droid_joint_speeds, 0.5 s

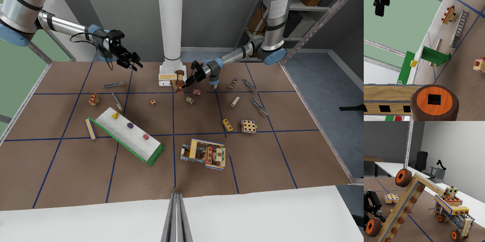R joints -3 -104 127 2 50 -2, 280 -201 335, 60 75 -27, 80 -57 19, 46. L joints -9 -105 -95 -188 -69 -302, 312 66 203, 46 -85 -24, -42 3 -91, 31. Camera 857 1 809, -41 7 -91, 6 100 5

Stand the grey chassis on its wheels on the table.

[0.28, 0.15, -0.14, -0.05, 0.48, 0.25, 0.47, 0.00, 0.00, 0.00, 0.00, 0.00, 0.00, 0.99]
